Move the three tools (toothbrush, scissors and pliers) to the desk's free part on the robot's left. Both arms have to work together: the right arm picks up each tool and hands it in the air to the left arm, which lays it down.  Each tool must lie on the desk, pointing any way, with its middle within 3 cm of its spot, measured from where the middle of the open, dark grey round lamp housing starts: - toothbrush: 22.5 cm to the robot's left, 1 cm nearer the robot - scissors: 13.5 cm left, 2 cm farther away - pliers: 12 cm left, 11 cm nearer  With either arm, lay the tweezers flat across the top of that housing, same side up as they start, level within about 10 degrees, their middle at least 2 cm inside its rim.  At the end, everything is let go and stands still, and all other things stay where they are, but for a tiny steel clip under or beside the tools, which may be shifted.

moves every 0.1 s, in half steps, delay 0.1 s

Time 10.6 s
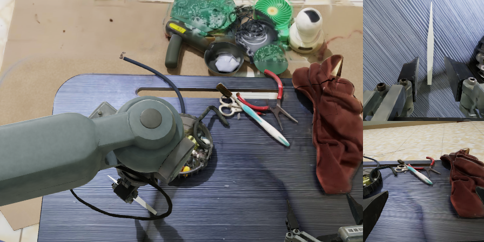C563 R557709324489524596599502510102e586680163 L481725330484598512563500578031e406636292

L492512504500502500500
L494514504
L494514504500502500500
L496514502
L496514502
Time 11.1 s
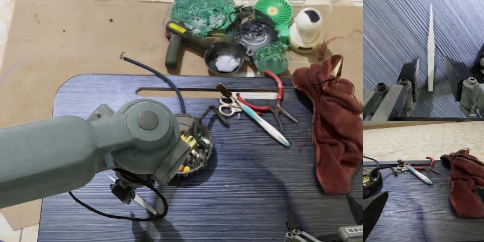C563 R557709324489524596599502510102e586680163 L480728330484598512564501577031e406638291

L498516502e500518494
L498514502e500518494
L500512500
L500510502
L502510502
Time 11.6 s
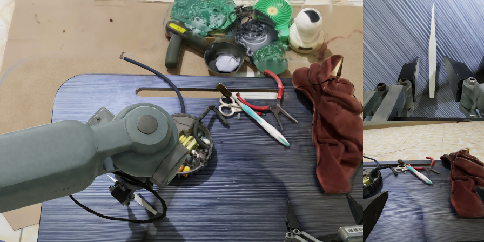C563 R557709324489524596599502510102e586680163 L480731330484598512564501577031e406640291

L502510502
L500512500
L500512500
L500512500
L500512502
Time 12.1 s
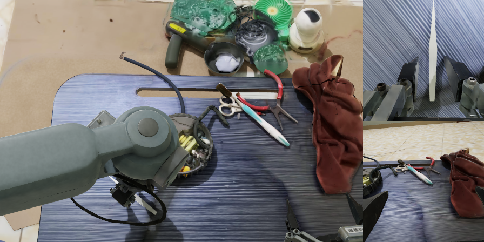C563 R557709324489524596599502510102e586680163 L480733330484598512564501577030e406641291

L500500500
L500500500
hold
hold
R500500500500500500460 L500502500500500500471
R500500500500500500460 L500500500500500500471
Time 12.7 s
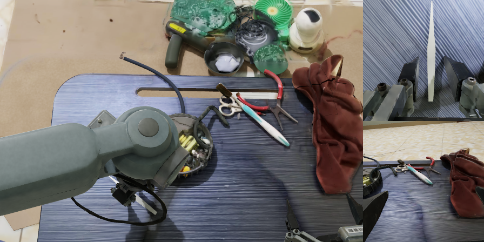C563 R557709324489524596599502510097e586680163 L480733331484598513564500577025e406641291

R500500500500500500460 L500500500500500500481
R500500500500500500463 L500500500500500500493
R500500500500500500475 L500500500500500500493
R500500500500500500486 L500500500500500500493
R495506514494494496500e525508525 L500476500500502500493
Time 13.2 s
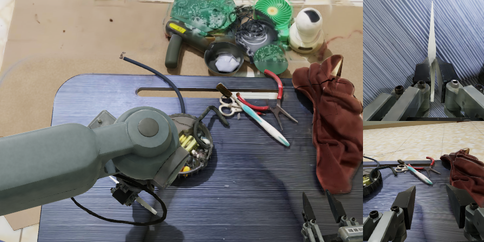C563 R557709324489524596599502510038e587681164 L480733331484598513564500577008e406641291

R490512529488488493500e539520548 L500452500500506500493
R485510549481482489500 L504446506502522498493
R479516559477478487500 L504454506502534498493
R480512567477478485500 L509468516500538500493
R479516565477478485500 L517478527500540500493
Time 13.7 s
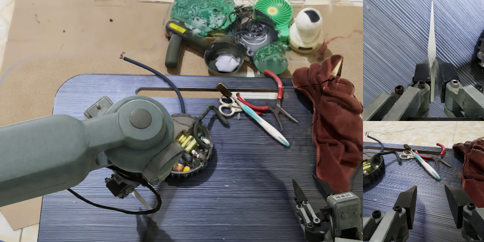C563 R554714333479542588597497524036e598684182 L480724331487598515576501564008e404636291

R479514565477476485500e645452668 L526486543502538500493
R481518565475476485500e689384698 L529492555502538500493
R491526565475476477500e655356706 L527496555502538498493
R491524565475476479500 L523498553500536500493
R487524565475476481500 L525500555500536500493
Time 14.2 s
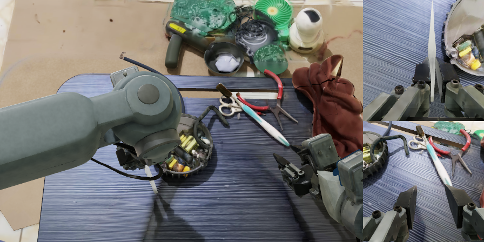C563 R547718347467563570589495545036e627669224 L487721341493598519595500532008e408634294

R494520566477478481500 L529500557502536500493
R504512546487488487500 L512500537502520500493
R508510540489492489500 L509502526500516500493
R492518528485488491500 L509506524500520500493
R494508538489488491500 L511506523500520500493
